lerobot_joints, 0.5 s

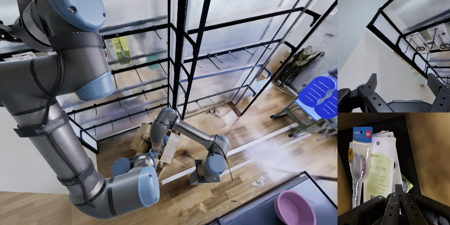R joints -28 -169 -96 -2 94 -83, 372 150 227, -3 8 -100, 59 81 4, 0. L joints -76 -66 -55 -96 138 15, 207 407 1493, 34 85 -41, 55 -53 -65, 87. Camera -167 17 1709, 54 -3 -84, -4 -100 1
{"right_j1.pos": -28.3, "right_j2.pos": -169.2, "right_j3.pos": -96.1, "right_j4.pos": -1.9, "right_j5.pos": 93.8, "right_j6.pos": -83.1, "right_grip.pos": 1, "left_j1.pos": -76.2, "left_j2.pos": -66.2, "left_j3.pos": -54.7, "left_j4.pos": -96.5, "left_j5.pos": 138.2, "left_j6.pos": 14.7, "left_grip.pos": 100}

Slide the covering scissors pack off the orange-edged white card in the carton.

{"right_j1.pos": -28.5, "right_j2.pos": -169.8, "right_j3.pos": -95.3, "right_j4.pos": -2.3, "right_j5.pos": 93.8, "right_j6.pos": -83.5, "right_grip.pos": 0, "left_j1.pos": -76.2, "left_j2.pos": -66.2, "left_j3.pos": -54.7, "left_j4.pos": -96.5, "left_j5.pos": 138.2, "left_j6.pos": 14.7, "left_grip.pos": 100}
